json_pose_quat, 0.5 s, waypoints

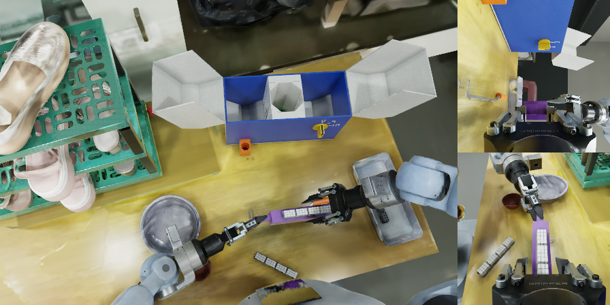R 247 -155 153, 5 69 -73, 99 -12 -5, 46. L 263 -44 125, 22 -97 -9, 3 -8 100, 30. Camera 170 71 1178, 26 -7 -96, -26 -97 0
{"right": {"position": [0.247, -0.155, 0.153], "rotation": [0.262, -0.701, -0.609, -0.263], "gripper": 0.046}, "left": {"position": [0.263, -0.044, 0.125], "rotation": [0.671, 0.733, 0.086, 0.071], "gripper": 0.030}}

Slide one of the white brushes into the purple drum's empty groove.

{"right": {"position": [0.244, -0.220, 0.238], "rotation": [0.260, -0.702, -0.609, -0.263]}, "left": {"position": [0.255, -0.019, 0.154], "rotation": [0.569, 0.776, -0.119, 0.245], "gripper": 0.000}}
